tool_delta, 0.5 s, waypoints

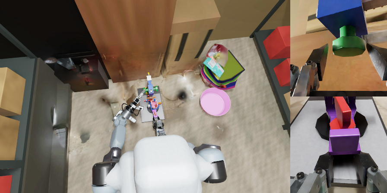R 65 1464 343, -21 46 86, 97 1 23, 30. L -25 1218 481, 61 -27 75, -5 93 37, 55. Camera 1493, -1 94 34, 100 1 0

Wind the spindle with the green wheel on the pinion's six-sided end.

R500500500500500499485 L511505453500500500501
